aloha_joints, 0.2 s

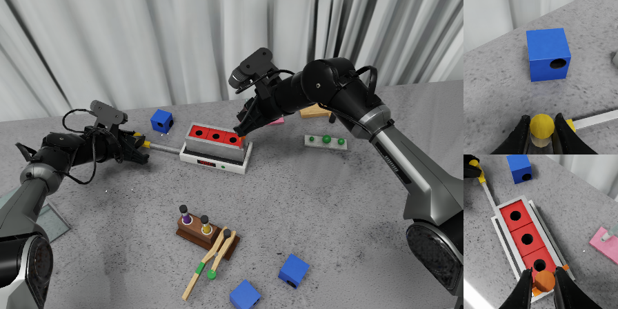R joints 19 113 -116 18 59 -28, 473 -43 171, 49 46 -74, 68 -73 0, 13. L joints 1 120 -90 -60 37 78, 551 206 41, 66 -49 -57, -60 -80 -1, 17. Camera 8 50 657, 60 -8 -80, -14 -99 0
[0.016, 2.090, -1.575, -1.039, 0.642, 1.364, 0.17, 0.329, 1.978, -2.017, 0.313, 1.028, -0.484, 0.14]

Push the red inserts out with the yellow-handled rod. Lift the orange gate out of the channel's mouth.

[0.078, 2.120, -1.640, -1.031, 0.712, 1.374, 0.00, 0.365, 1.929, -1.968, 0.341, 1.020, -0.552, 0.00]
